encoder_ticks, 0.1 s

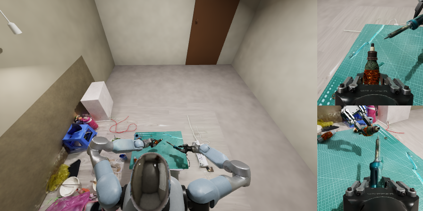R joints -10 28 -61 78 50 13 -34, 456 -204 110, 29 75 -60, 93 -38 -3, 29. L joints -20 -53 94 -91 -63 8 -9, 519 18 117, 44 -53 -72, -88 -39 -25, 37. Camera -53 -36 1360, 67 3 -75, 2 -100 -2
1935,2369,1353,2930,2622,2196,1662,29,1826,1441,3115,1008,1326,2140,1944,37

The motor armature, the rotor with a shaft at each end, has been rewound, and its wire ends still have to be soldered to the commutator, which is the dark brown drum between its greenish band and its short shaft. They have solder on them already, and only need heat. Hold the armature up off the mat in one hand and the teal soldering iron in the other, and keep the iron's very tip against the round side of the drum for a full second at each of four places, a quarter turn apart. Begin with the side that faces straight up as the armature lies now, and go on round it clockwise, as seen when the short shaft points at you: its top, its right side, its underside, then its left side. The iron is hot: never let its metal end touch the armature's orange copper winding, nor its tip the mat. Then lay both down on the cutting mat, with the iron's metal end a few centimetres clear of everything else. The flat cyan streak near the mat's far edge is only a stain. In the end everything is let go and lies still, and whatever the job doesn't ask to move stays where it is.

1964,2430,1339,2829,2569,2218,1571,0,1798,1419,3110,1054,1296,2225,2053,0
